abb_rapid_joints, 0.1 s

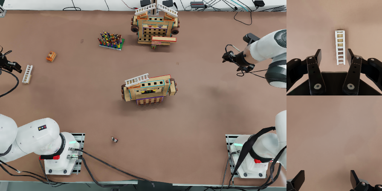R joints -92 66 109 -152 -75 112 95, 419 -410 202, 25 5 -97, -49 -86 -17, 88. L joints 26 6 11 -136 -4 141 -134, 410 819 140, 1 -1 -100, 13 99 -1, 55. Camera -49 58 1044, 33 1 -95, 1 -100 -1
T_ROB_R: MoveAbsJ [-92.2,66.4,109.0,-152.4,-75.2,112.1,95.5], vmax, fine, tool0;
T_ROB_R: g_MoveTo 88.4;
T_ROB_L: MoveAbsJ [26.0,5.9,10.8,-135.5,-3.7,141.1,-133.8], vmax, fine, tool0;
T_ROB_L: g_MoveTo 55.0;

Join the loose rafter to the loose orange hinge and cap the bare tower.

T_ROB_L: MoveAbsJ [26.5,16.7,10.7,-133.4,-6.3,149.7,-134.8], vmax, fine, tool0;
T_ROB_L: g_MoveTo 55.1;
